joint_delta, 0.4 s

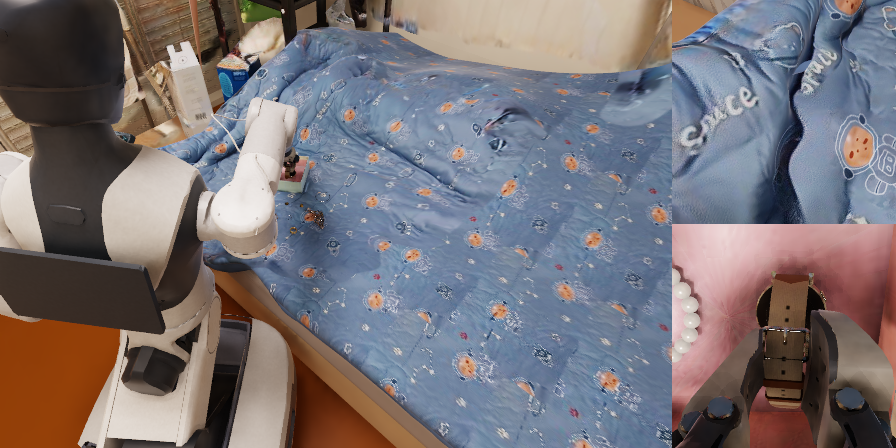R joints 8 -91 -79 -50 85 14 28, 619 -171 59, 37 -1 -93, -5 -100 -1, 17. L joints 113 -81 -89 -123 80 -2 -26, 451 242 189, 95 -13 -27, -13 -99 0, 126. Camera -482 -467 1012, 66 7 -75, 11 -99 0

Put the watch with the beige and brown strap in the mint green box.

R490500499509498497498486
